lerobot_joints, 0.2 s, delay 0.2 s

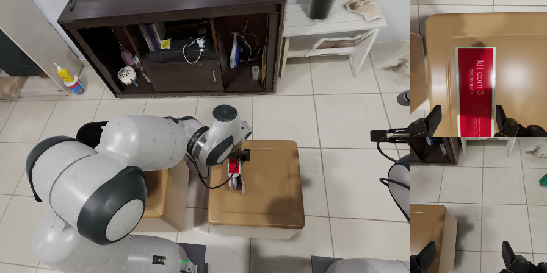R joints -1 -65 -9 -163 -6 127 -7, 347 -354 395, 48 1 -88, 3 -100 0, 89. L joints 1 4 -30 -148 6 150 -35, 382 89 100, -1 2 -100, 1 -100 -2, 76. Camera -7 -6 1030, 47 20 -86, 11 -98 -17
{"right_j1.pos": -0.5, "right_j2.pos": -64.6, "right_j3.pos": -9.1, "right_j4.pos": -163.0, "right_j5.pos": -5.6, "right_j6.pos": 126.5, "right_j7.pos": -6.5, "right_grip.pos": 100, "left_j1.pos": 1.2, "left_j2.pos": 3.8, "left_j3.pos": -30.5, "left_j4.pos": -147.9, "left_j5.pos": 5.6, "left_j6.pos": 149.9, "left_j7.pos": -35.4, "left_grip.pos": 85}

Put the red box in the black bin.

{"right_j1.pos": -0.5, "right_j2.pos": -64.6, "right_j3.pos": -9.1, "right_j4.pos": -163.0, "right_j5.pos": -5.6, "right_j6.pos": 126.5, "right_j7.pos": -6.5, "right_grip.pos": 100, "left_j1.pos": 0.8, "left_j2.pos": 9.1, "left_j3.pos": -29.2, "left_j4.pos": -147.7, "left_j5.pos": 10.1, "left_j6.pos": 154.9, "left_j7.pos": -39.2, "left_grip.pos": 58}
